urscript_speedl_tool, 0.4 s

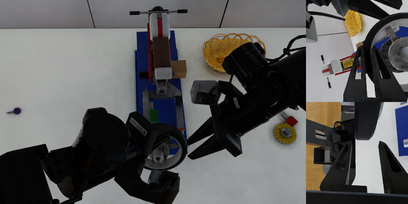R 77 508 158, -72 61 -32, 4 50 87, 38. L 21 462 170, 70 52 50, -28 83 -48, 13. Camera 684, 0 89 45, 100 0 0

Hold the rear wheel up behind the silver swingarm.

speedl(in_tool([-0.002, 0.005, 0.001, 0.00, 0.00, 0.00]), a=5) # right
rq_move(156) # right
speedl(in_tool([0.000, 0.000, 0.000, 0.00, 0.00, 0.00]), a=5) # left
rq_move(255) # left
